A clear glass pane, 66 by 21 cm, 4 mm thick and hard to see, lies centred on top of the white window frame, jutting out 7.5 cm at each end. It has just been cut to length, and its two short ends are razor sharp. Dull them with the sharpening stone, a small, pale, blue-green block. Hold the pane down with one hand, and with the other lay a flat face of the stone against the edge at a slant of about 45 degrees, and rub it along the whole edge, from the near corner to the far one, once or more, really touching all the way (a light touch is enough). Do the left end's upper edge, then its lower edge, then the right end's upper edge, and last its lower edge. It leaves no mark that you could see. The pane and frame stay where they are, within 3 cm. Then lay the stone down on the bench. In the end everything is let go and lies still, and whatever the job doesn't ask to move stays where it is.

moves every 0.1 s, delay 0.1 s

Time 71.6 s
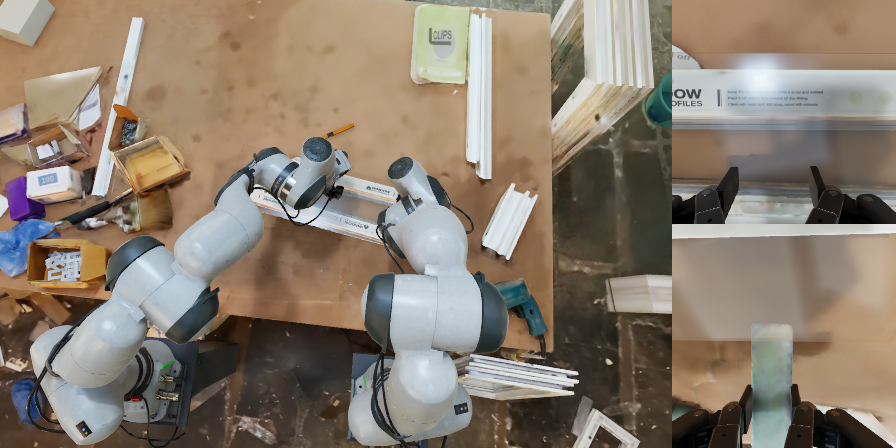C576 R591797327552583481528504596035e542656258 L493803352500600501596501473064e425684268

R502500512 L496506497
R503500512501500503490 L496506497
R503500513 L496506497
R503500512501500503490 L496506497
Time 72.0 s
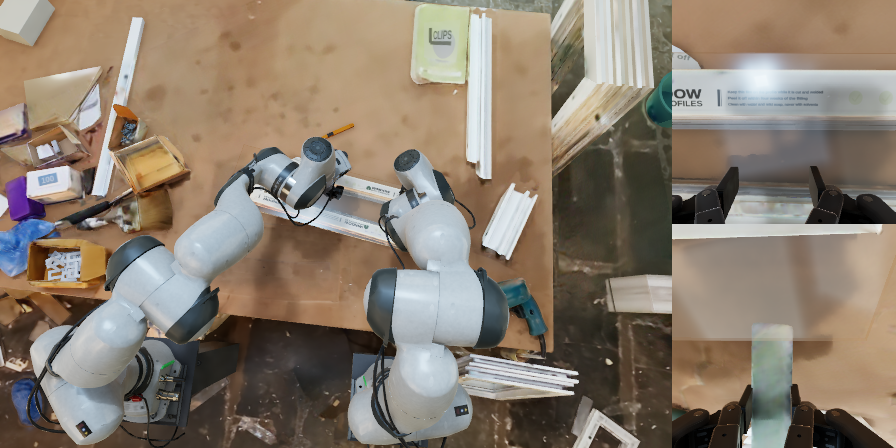C576 R592797332549585482528504596035e543658260 L493803352500600501596501473064e425684268

R502500513 L496506497
R502501513500500502490 L496506497
R502500513500500502490 L496506497
R503500512501500503490 L496506497
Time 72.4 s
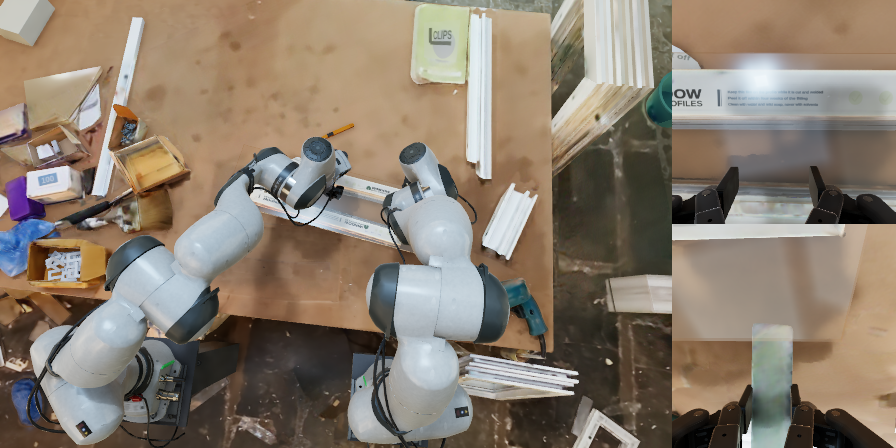C576 R593797337547587482528504596035e544659262 L493803352500600501596501473064e425684268

R504499512 L496506497
R503500512501500502490 L496506497
R502501512500501503490 L496506497
R502500512500501503490 L496506497
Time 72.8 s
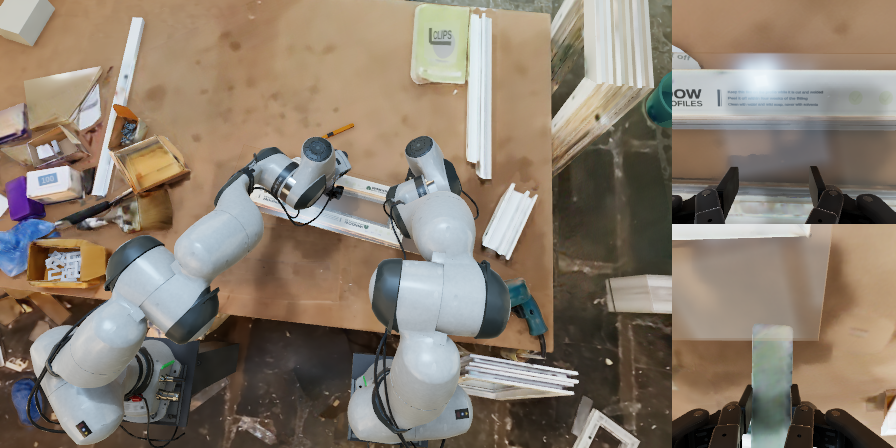C576 R594797341544588483528504596035e545661264 L493803352500600501596501473064e425684268

R503499513501500502490 L496506497
R502500512501500502490 L496506497
R502501512501500503490 L496506497
R504500513 L496506497
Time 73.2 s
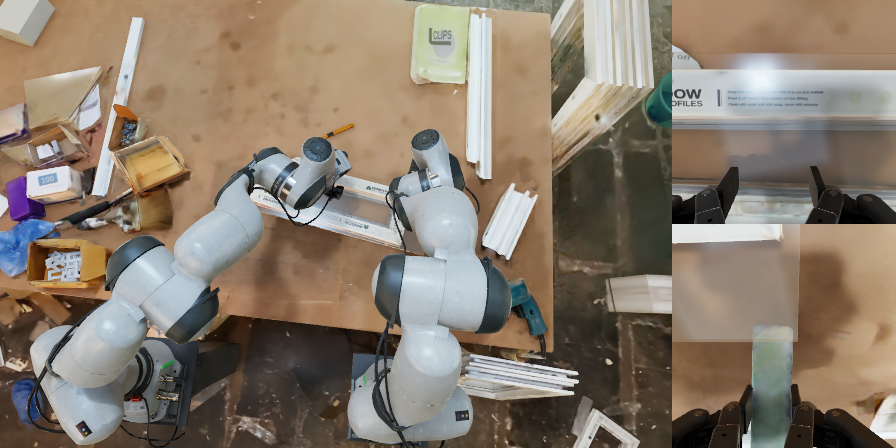C576 R595797346541590484528504596035e547663266 L493803352500600501596501474064e425684268

R504499513501500502490 L496506497
R502500512500500502490 L496506497
R502500512500500503490 L496506497
R503500513501500503490 L496506497
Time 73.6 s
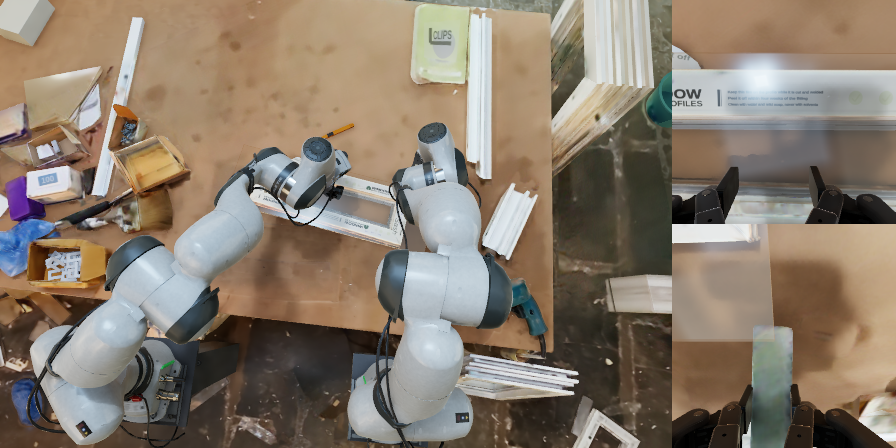C576 R597798351538591485528504596035e548665268 L493803352500600501596501474064e425684268

R504499512 L496506497
R504498511501500502490 L496506497
R507494509 L496506497
R511491507 L496506497
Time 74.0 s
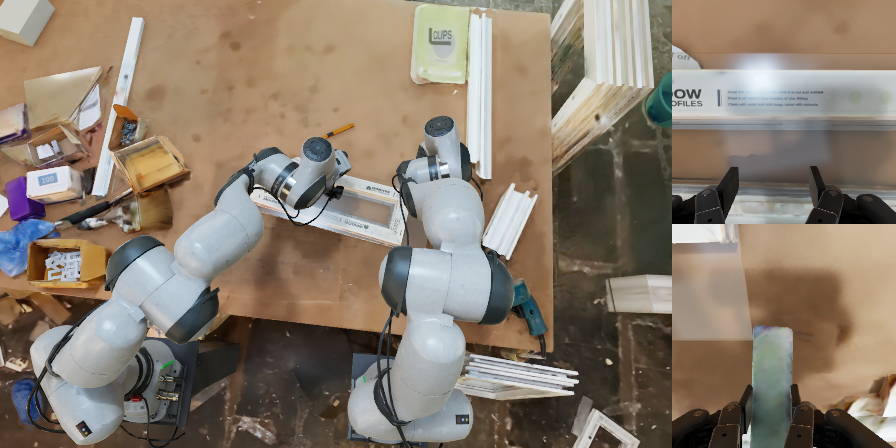C576 R598797355535592486528504596035e550667269 L493803352500600501596501474064e425684268

R511491504 L496506497
R507494503 L496506497
R503497501 L496506497
R501498501 L496506497
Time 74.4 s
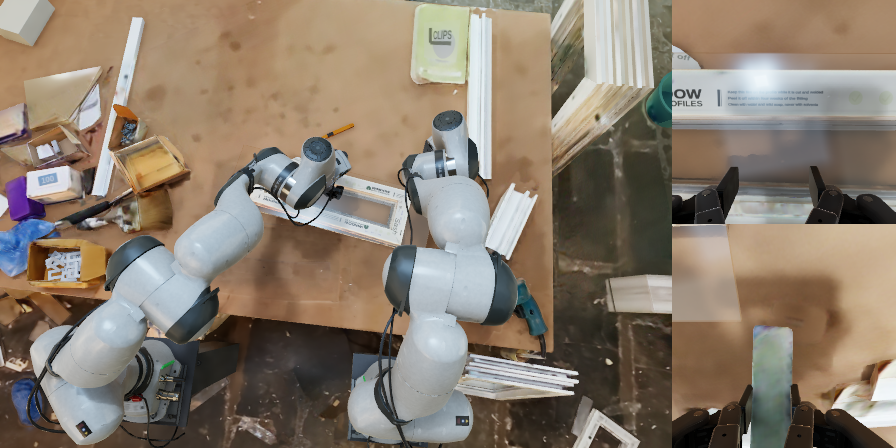C576 R602794357535593486528504596035e551667269 L493803352500600501596501474064e425684268

L496506497
L496506497
L496506497
L496506497
L496506497
L496506497
L496506497
R502500498501500503490 L495503497
R502500496502500506490 L494500497
R505500492504500514490 L491492497
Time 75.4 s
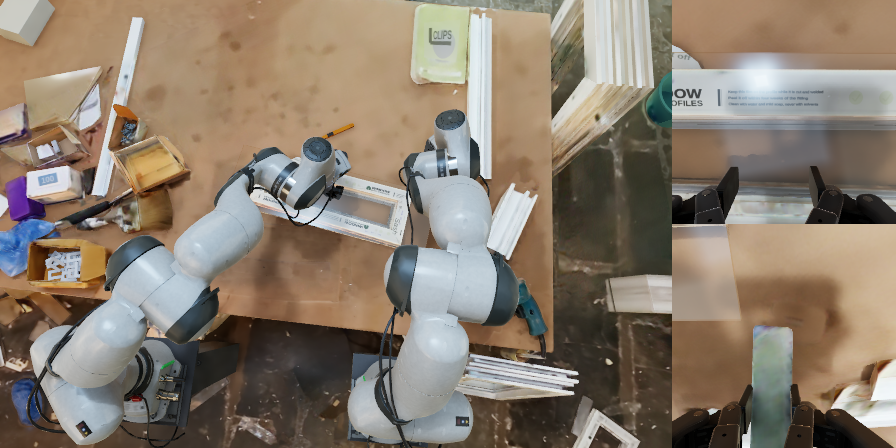C576 R602794357533594487528504596035e553667269 L493803352499600501596501474064e425683268

R506501489506500519490 L490484499
R509504485509500525490 L488475499
R510508481510499529490 L487472499
R509515480510499529490 L487472499
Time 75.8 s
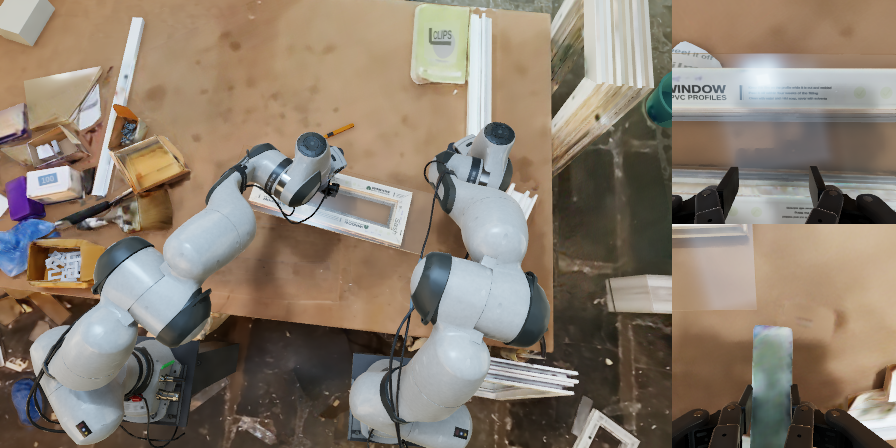C576 R605795351503600496527503596035e564664263 L489795352499600500596501474064e422678266

R510519483509500526490 L487473499
R505524488507500519490 L487475499
R503524493505500514490 L488476499
R501520497503500507490 L491482499
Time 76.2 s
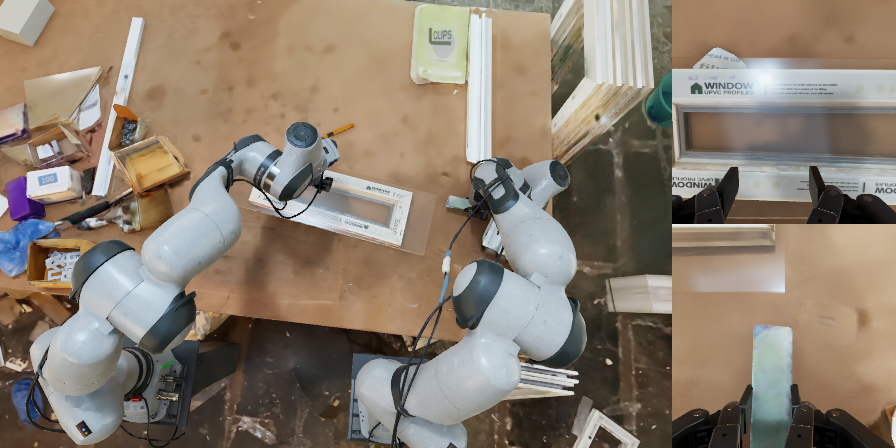C576 R610804344470595507527501596035e579667258 L484784352499600500596501474064e418671264

R500516500501500503490 L493487498
R499510501 L496495498
R499507501 L497498499
R501504501 L498499499
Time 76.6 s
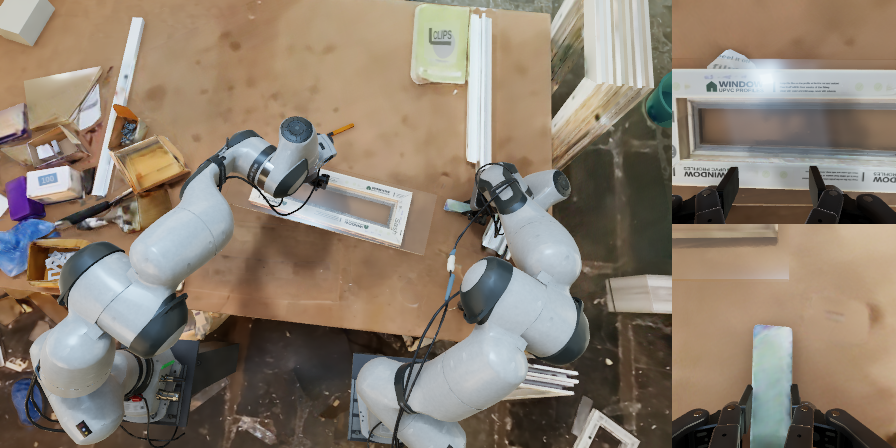C576 R610809343465593508526501596035e583671259 L483780352499600500596501474064e416668263

R501503500 L498500499
hold
hold
hold
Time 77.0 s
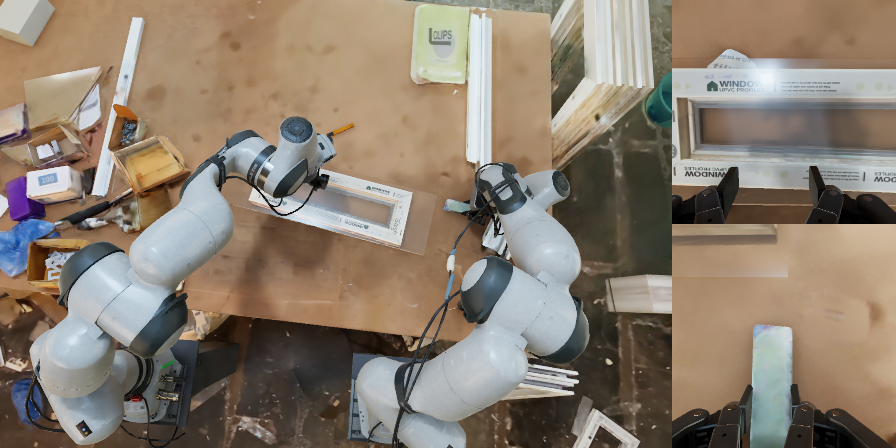C576 R610810343465593508526501596035e584672259 L482780352499600500596501474064e416668263

hold
hold
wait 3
R500500500500500500530
R500501500500500500530
